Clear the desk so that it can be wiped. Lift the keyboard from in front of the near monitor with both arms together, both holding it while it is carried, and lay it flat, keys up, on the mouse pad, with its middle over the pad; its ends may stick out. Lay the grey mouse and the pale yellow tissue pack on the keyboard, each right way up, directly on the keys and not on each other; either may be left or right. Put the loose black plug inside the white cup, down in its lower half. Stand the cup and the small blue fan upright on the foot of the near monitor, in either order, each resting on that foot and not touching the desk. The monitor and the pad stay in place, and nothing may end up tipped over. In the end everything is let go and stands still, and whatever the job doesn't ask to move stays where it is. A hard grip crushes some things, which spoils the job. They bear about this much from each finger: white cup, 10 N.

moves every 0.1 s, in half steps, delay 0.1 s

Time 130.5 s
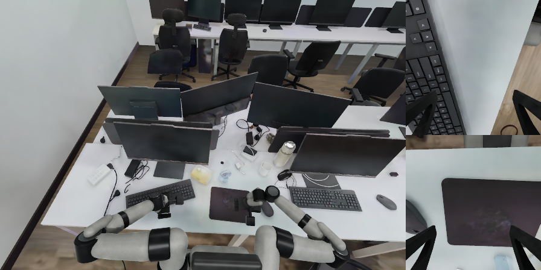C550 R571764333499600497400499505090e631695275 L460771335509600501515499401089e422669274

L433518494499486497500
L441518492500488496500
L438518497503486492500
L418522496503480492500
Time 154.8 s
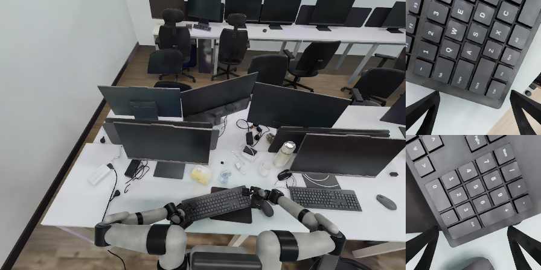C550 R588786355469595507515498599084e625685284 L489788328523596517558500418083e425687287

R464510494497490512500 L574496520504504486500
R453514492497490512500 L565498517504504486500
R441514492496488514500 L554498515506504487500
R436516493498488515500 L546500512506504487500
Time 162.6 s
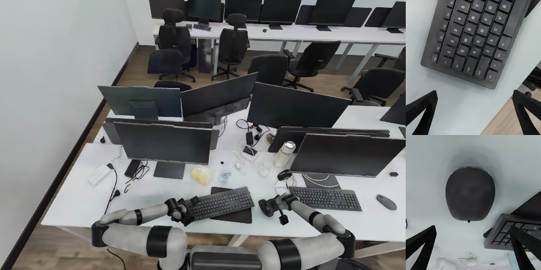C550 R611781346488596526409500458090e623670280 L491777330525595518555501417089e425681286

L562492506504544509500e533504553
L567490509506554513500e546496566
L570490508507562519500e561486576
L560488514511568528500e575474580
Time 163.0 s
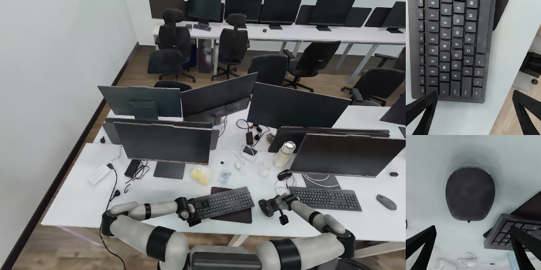C550 R611781346488596526409500458090e623670280 L505776329523597509522504403089e434679298

L548484521516570538500e590462579
L533482530521568546500e603450573
L517476541524564552500e610442561
L505470553527558555500e614438545
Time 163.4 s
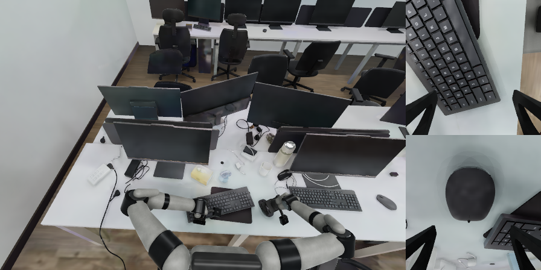C550 R611781346488596526409500458090e623670280 L511775331502599512479512403089e449673309

L499462563531550552500e611438529
L495458565532542548500e603442517
L497454562530534542500e588452505
L498460553525524532500e568466500
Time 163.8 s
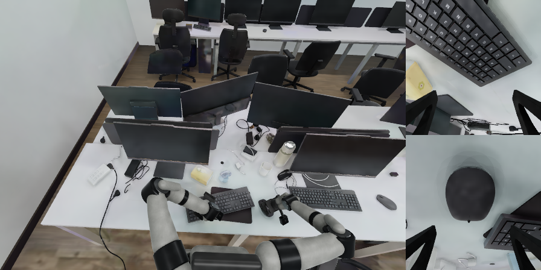C550 R611781346488596526409500458090e623670280 L509767342473590535442514420089e469662315

L502474534516514519500e543480499
L499486521509506508500e520492498
L500494512505502503500
L498496511
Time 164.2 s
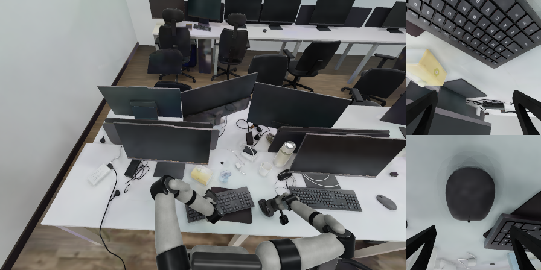C550 R611781346488596526409500458090e623670280 L509764345468585542436514424089e476658315

L501496510
L499498509
L499498509
L499498506
L501498506
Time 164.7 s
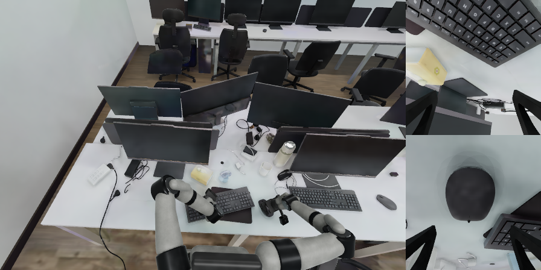C550 R611781346488596526409500458090e623670280 L509764345468585543436514424089e476658315

L501498503
hold
hold
L507502504e502502501
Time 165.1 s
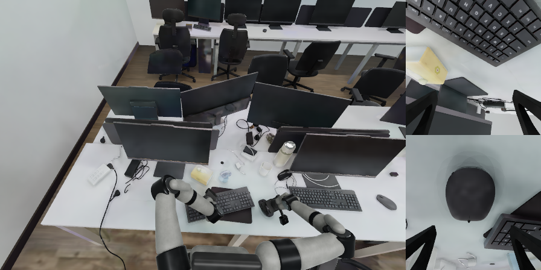C550 R611781346488596526409500458090e623670280 L509764346468584543436514424089e476658315

L524506518499504497500e507510507
L550514533498510496500e516520512
L577522543496516495500e524532518
L596524550496520495500e533542523
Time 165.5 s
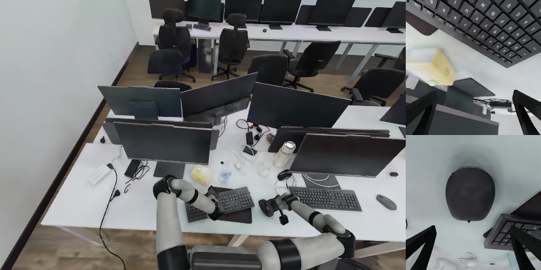C550 R611781346488596526409500458090e623670280 L515765352471584546433516428089e478661317

L607524555497520498500e537550523
L611520557496520502500e543556522
L610516554499522506500e547558520
L600510551501520510500e547556515
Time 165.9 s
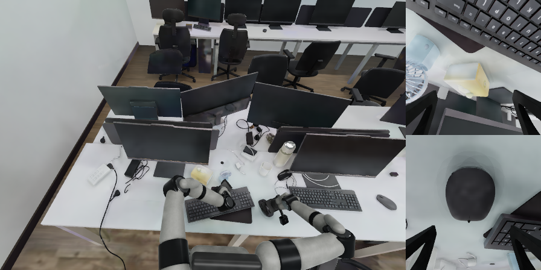C550 R611781346488596526409500458090e623670280 L535768365477584550423515438089e486670321

L585506548502514513500e548556511
L571502544502510515500e546552505
L556498539503508518500e543548503
L542496531502504520500e538542500
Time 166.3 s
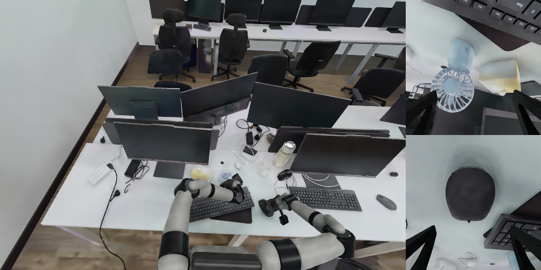C550 R611781346488596526409500458090e623670280 L551767377473579555416509446089e495679322

L528494522503500518500e532534498
L518498513502498513500e525524497
L508502505500498507500e513514498
L504502500e506508499
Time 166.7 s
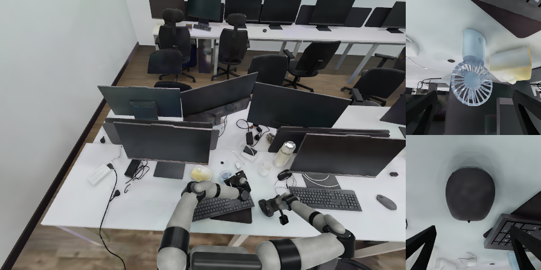C550 R611781346488596526409500458090e623670280 L556765382465574558415502447089e501685322

L502504497
L500504496
L499504497
L499502497
hold
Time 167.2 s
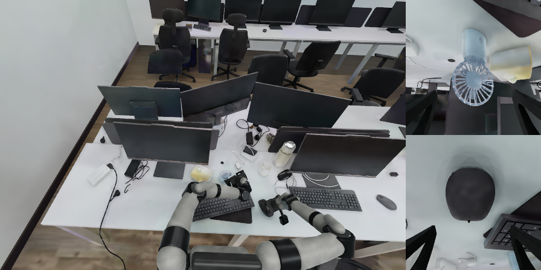C550 R611781346488596526409500458090e623670280 L556765382464574558416501446089e501686322

hold
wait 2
R502510501500502500500 L495506508
R504518500500504500500 L489512517500502500500
R504522500500508500500 L484514525
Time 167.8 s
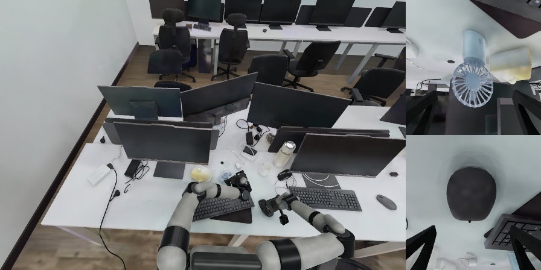C550 R612781346488596526409500458090e623670280 L556766383464574557416500446089e501686322

R501520498499506502500 L493508519
R500516504502506501500 L487510520
R500514507 L489512521
R501518506 L488514523500502500500
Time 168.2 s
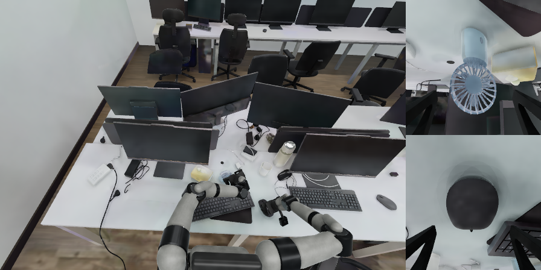C550 R613785345489596525408500461090e623672281 L554768386464574557415500447089e501688322

R502516504500504500500 L490510520
R500514504 L492510516
R499512506 L493512515
R501514503 L493512515
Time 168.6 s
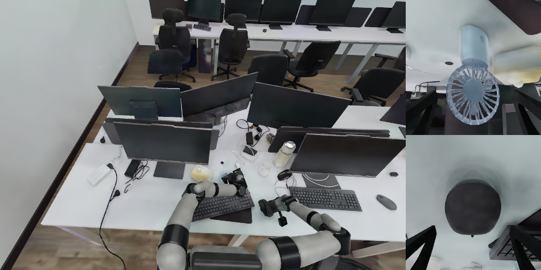C550 R613787345489596524408499462090e622674282 L552771389464574557415499447089e501690322

R500514504 L497510512
R499512506 L498508511
R499510506 L498508511
R501508506 L499506509
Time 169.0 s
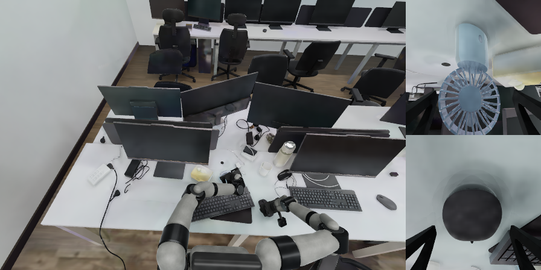C550 R613789345489596524407499462090e622675283 L549773391464574557415499447089e500691322

R501508506 L502506508
R501510506 L503506507
R499510506 L502506508
R500506504 L504504505
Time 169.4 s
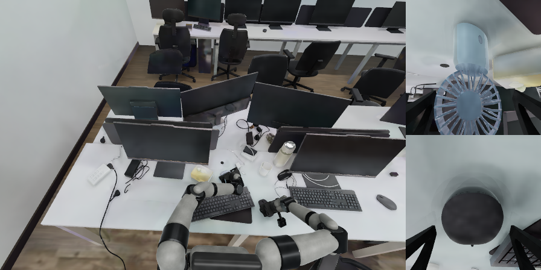C550 R613791345489596524407499462090e622676284 L549774393464574557415499447089e501692322

R499506506 L503504507
R500508507 L505504508
R501510506 L502506508
R500510504 L503506507
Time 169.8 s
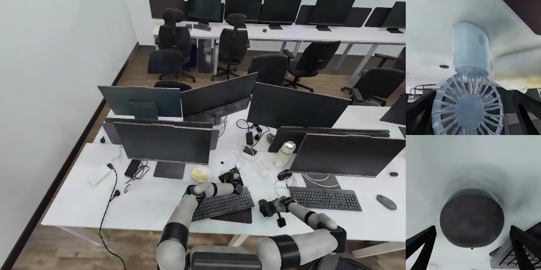C550 R613792345489596524407499462090e622677284 L548775394463574557415499447089e501693322

R500508504 L503506507
R501508506 L505506508
R501506506 L503504507
R501504506503502499495 L505500503501502498495
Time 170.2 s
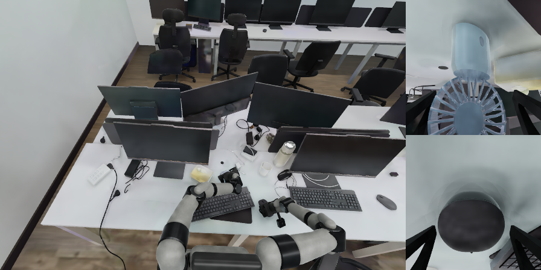C550 R613793345489596524407499463090e622678284 L547777395463574557415499447089e501694322

R501502506503502499495e506508494 L506498501501502498495
R499502506503502499492 L506498501501502498492
R504504498501502498492 L506498501501502498492
R511506490499502497492 L506498501501502498492
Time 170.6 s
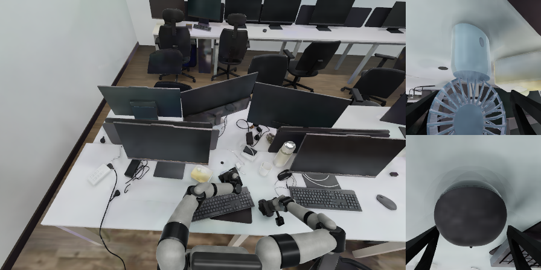C550 R612792347488596526407499462081e623678284 L547777395464574557415499447081e501694322

R505502496501502498492 L506498501501502498492
R502500501502500501492 L504498500501502498492
R499500502502500501492 L503498499501502498492
R498498503502500501492 L500500500500500500492
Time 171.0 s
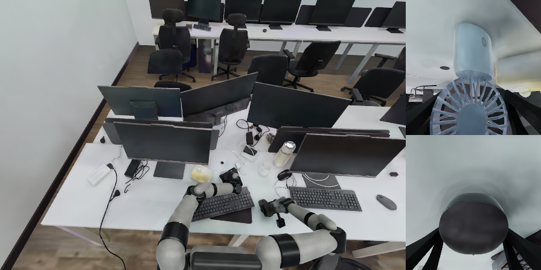C550 R613793345490596525407500463068e623678284 L548777395465574557415500448068e501694322

R499496506502500501492 L501500498500500500492
R497498505502500501492 L497500501500500500492
R498498503500500500495 L496500502500500500495
R497500501500500500495 L499500502500500500495
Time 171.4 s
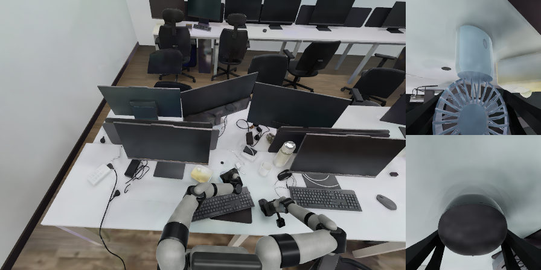C550 R613793346490596526407500463064e623679284 L549777394465574557415500448066e501694322

R498500499500500500506 L500500500500500500506
hold
hold
hold
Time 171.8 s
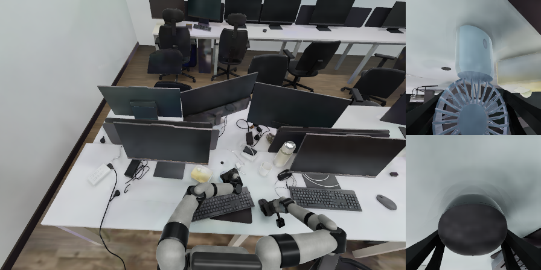C550 R613793346489596526407500463064e623679284 L549777394465574557415500448066e501693322

hold
L500484481
L497466463
L486442439
L470428430
L447444446
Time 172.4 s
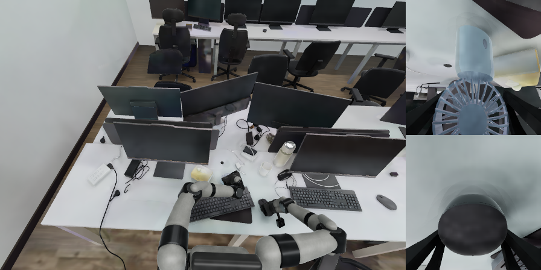C550 R613793346489596526407500463064e623679284 L549768382468575558414501450066e494686323

L431464467
L416480472501494503500
L442488483
L450490486
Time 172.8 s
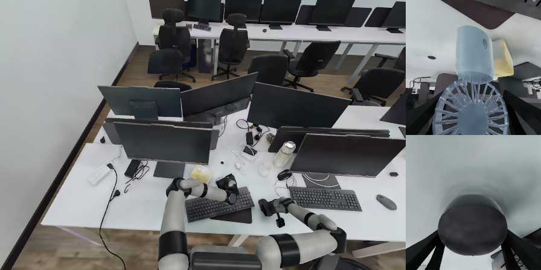C550 R613793346489596526407500463064e623679284 L537763376466574558414500449066e484677323

L440492484
L424492479
L439496493
L445492494
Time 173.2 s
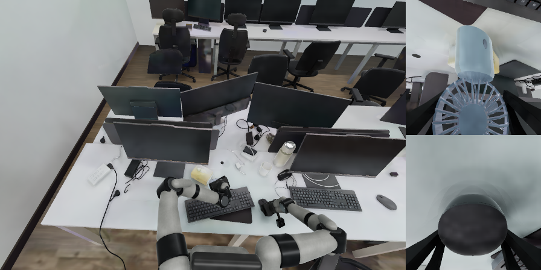C550 R613793346490596526407500463064e623679284 L525762373465574557415499448066e476673321

L440492491
L425492484
L437496496
L443492500502506501500
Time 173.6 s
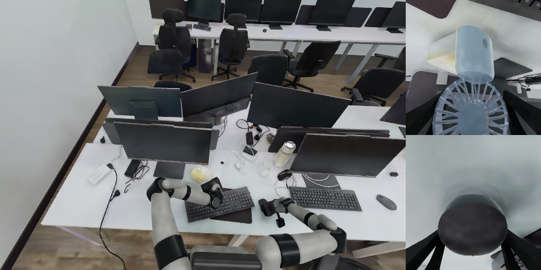C550 R613793346490596526407500463064e623679284 L513762370464574556415499447066e467669317

L444490499501518498500
L427490497500520500500
L412492505502518501500
L422490508503524499500
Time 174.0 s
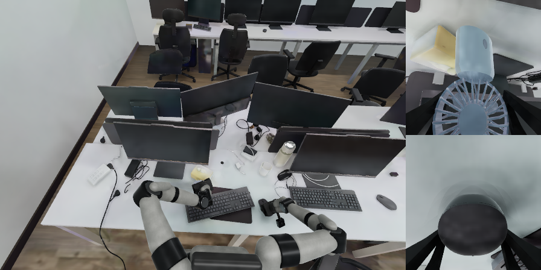C550 R613793346490596526407500463064e623679284 L504761369473575560409500459066e458664312

L428490507503524499500
L425492510502524501500
L426492513502526501500
L425492519502524501500
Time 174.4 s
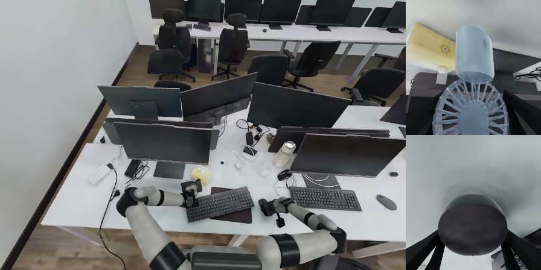C550 R613793346490596526407500463064e623679284 L491761370486575564403501477066e449659303

L418492527503522502500
L422496527503524502500e462502462
L429496527503522502500e463510468
L425504529502508501500
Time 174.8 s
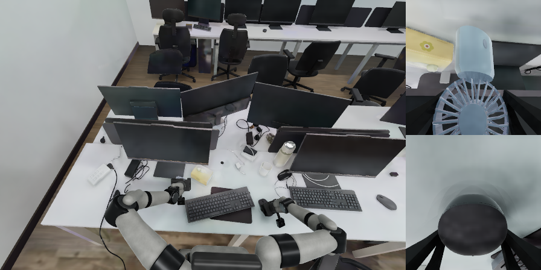C550 R613793346490596526407500463064e623679284 L476760375499574567400500498066e442657296

L427510530
L430508537
L454504525
L453506530
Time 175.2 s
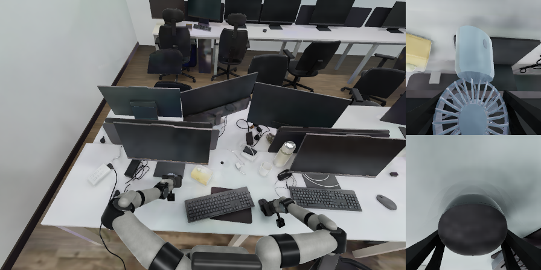C550 R613793346490596526407500463064e623679284 L465762380499574567400500498066e440660295

L452512539e494524510
L433512550e495530516
L460514527
L456516525
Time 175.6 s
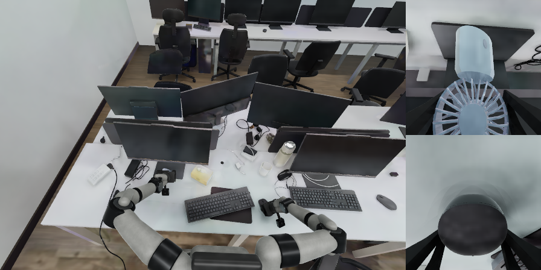C550 R613793346490596526407500463064e623679284 L453763388498574568400500497066e439664297

L455514535
L440512552
L462510531
L467512531
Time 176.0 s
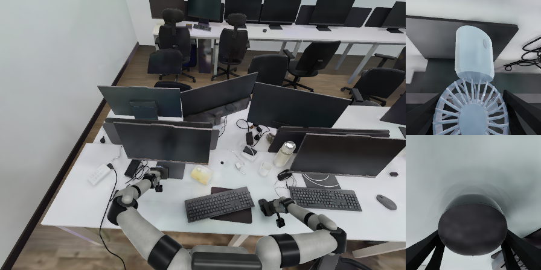C550 R613793346490596526407500463064e623679284 L445765394497574568400500497066e440668300

L467516534
L451514540
L473512521
L484512518
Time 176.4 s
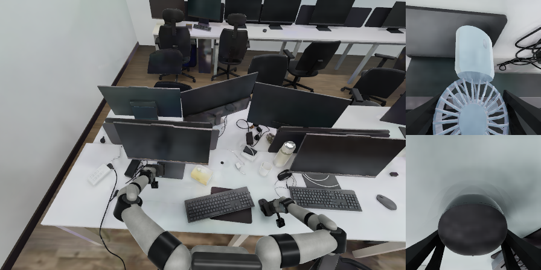C550 R613793346490596526407500463064e623679284 L437767400498574567400500497066e442673304

L490516520
L488510519
L492514509
L498516511
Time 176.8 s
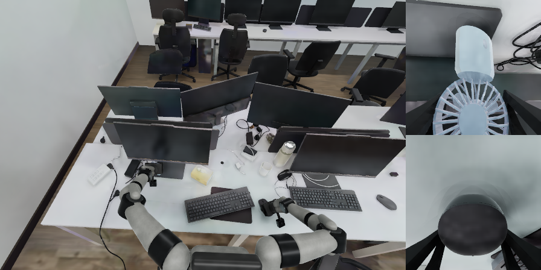C550 R613793346490596526407500463064e623679284 L434770404498574567400500497066e444677307

L499510509
L501510506
L500510504
L499508509
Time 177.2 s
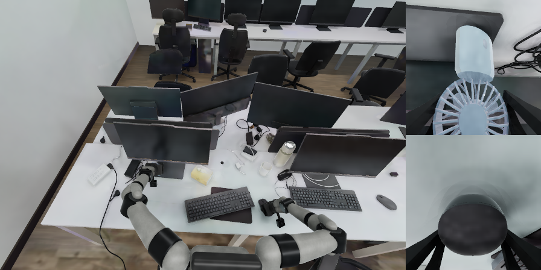C550 R613793346490596526407500463064e623679284 L435772405498574567400500497066e445679308

L501506506
L501506506
L499508506
L500508507
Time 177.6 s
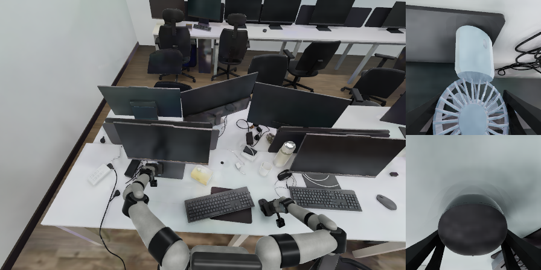C550 R613793346490596526407500463064e623679284 L435773406498574567400500497066e445681309

L501510506
L502506504
hold
hold
